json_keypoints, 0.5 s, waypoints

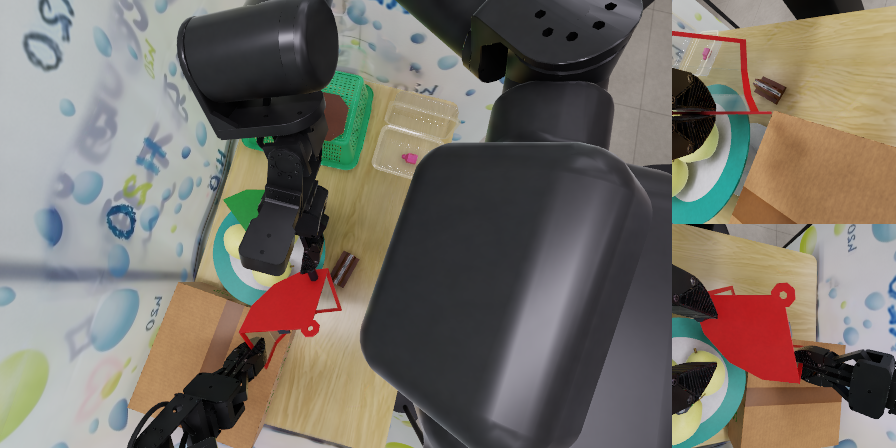R 235 8 404, 1 51 -86, 100 0 1, 40. L 268 175 283, -19 -53 -83, 94 15 -31, 3. Camera 156 19 973, 4 -15 -99, -97 -25 0
{"right": {"points": [233.8, -53.9, 506.6, 205.1, 7.5, 403.2, 264.7, 7.6, 403.9]}, "left": {"points": [291.0, 238.7, 381.9, 278.4, 177.1, 279.0, 257.1, 173.7, 286.2]}}

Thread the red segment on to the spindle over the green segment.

{"right": {"points": [233.3, -54.0, 506.1, 204.5, 7.0, 402.4, 264.4, 7.2, 403.2]}, "left": {"points": [358.8, 231.3, 435.9, 355.4, 162.5, 337.1, 335.6, 164.7, 338.3]}}
